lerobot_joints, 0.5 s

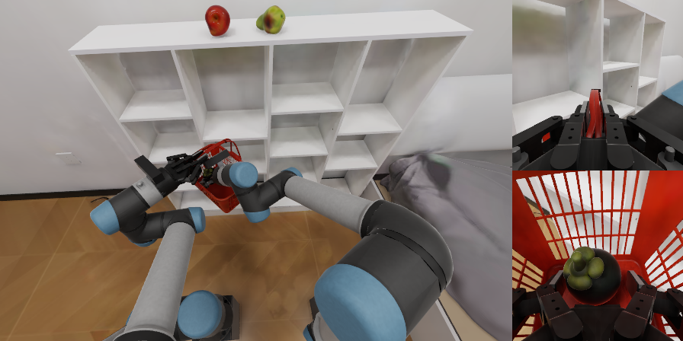R joints -147 -81 114 -169 -82 -3, 453 235 590, 54 50 -68, 65 -76 -5, 70. L joints -174 -109 136 -204 -141 3, 376 229 785, 70 -71 -4, -71 -70 0, 14. Camera -63 66 1252, 63 -1 -78, -5 -100 -3
{"right_j1.pos": -147.5, "right_j2.pos": -81.5, "right_j3.pos": 113.5, "right_j4.pos": -168.8, "right_j5.pos": -82.2, "right_j6.pos": -3.4, "right_grip.pos": 82, "left_j1.pos": -174.0, "left_j2.pos": -109.1, "left_j3.pos": 136.3, "left_j4.pos": -203.8, "left_j5.pos": -141.0, "left_j6.pos": 2.8, "left_grip.pos": 17}

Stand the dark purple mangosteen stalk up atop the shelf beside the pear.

{"right_j1.pos": -147.4, "right_j2.pos": -81.5, "right_j3.pos": 113.0, "right_j4.pos": -168.1, "right_j5.pos": -82.2, "right_j6.pos": -3.4, "right_grip.pos": 18, "left_j1.pos": -174.0, "left_j2.pos": -109.1, "left_j3.pos": 136.3, "left_j4.pos": -203.8, "left_j5.pos": -141.0, "left_j6.pos": 2.8, "left_grip.pos": 0}
